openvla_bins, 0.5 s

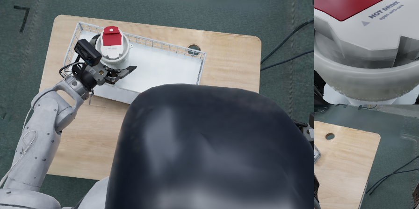R 393 0 882, -17 -87 47, 98 -17 4, 121. L -105 -154 918, 68 -69 25, 73 67 -15, 120. Camera 1147, 0 -22 -98

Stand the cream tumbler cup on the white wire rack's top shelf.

128 128 128 128 128 128 255 91 164 114 128 128 128 255
